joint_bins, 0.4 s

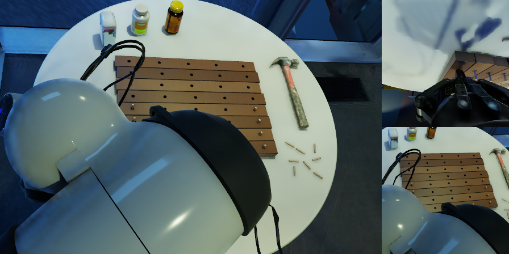R joints 51 33 -18 -122 -40 129 142, 493 146 43, 19 -68 -71, 96 26 0, 4. Camera 105 192 850, 48 -22 -85, -6 -98 21

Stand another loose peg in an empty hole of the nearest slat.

128 128 128 128 128 129 128 52
